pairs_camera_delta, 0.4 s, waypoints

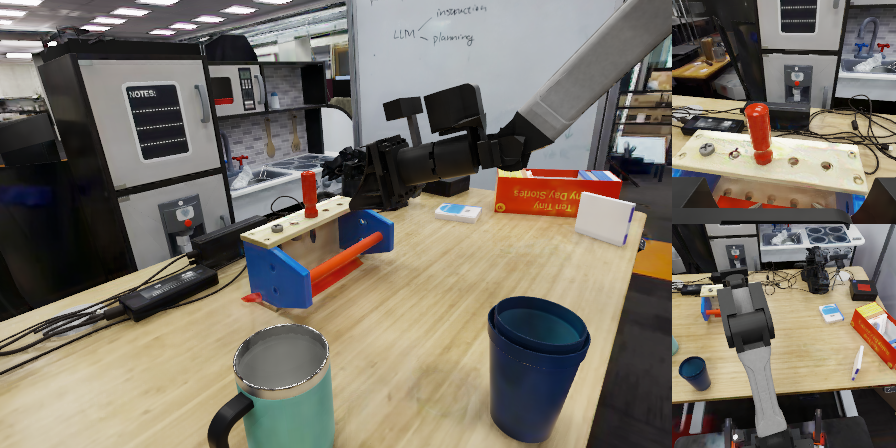R 44 -36 623, -83 11 55, 50 -31 81, 42. Camera 342, -5 -93 -36

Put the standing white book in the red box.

position x=+151 y=-34 z=+17 rotation rx=-4.5 ry=+11.6 rz=+0.5 grip=-1
